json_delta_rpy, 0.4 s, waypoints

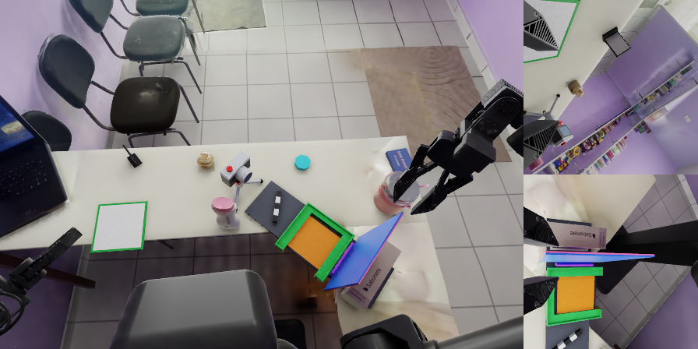R 311 -385 305, -35 37 -86, 65 76 6, 35. L 330 393 132, 78 -61 -14, -28 -54 79, 80. Camera 81 -72 919, 45 -2 -89, -4 -100 0

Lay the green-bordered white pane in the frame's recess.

{"right": {"position": {"x": -0.2, "y": 0.4, "z": -0.3}, "rotation": {"roll": -0.2, "pitch": 0.6, "yaw": 0.2}, "grip": 0.35}, "left": {"position": {"x": -55.9, "y": -23.0, "z": -80.0}, "rotation": {"roll": -27.4, "pitch": 11.8, "yaw": 21.5}}}
